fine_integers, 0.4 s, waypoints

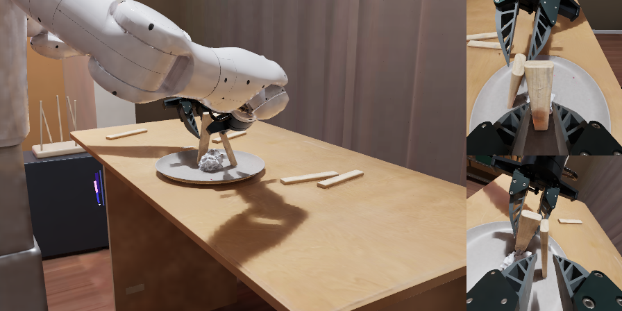R 472 -53 106, 18 85 -50, 94 0 35, 20. L 444 8 83, 0 -68 -73, -100 0 -1, 24. Camera -84 -1067 370, 47 84 -27, 87 -49 -1
47234,-5341,10590,-15085,-18405,-12293,2018,44357,845,8288,17845,-17882,7064,2370

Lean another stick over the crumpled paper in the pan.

47972,-10267,12897,-14029,-22276,-11053,5082,44353,823,8294,17843,-17898,7056,0
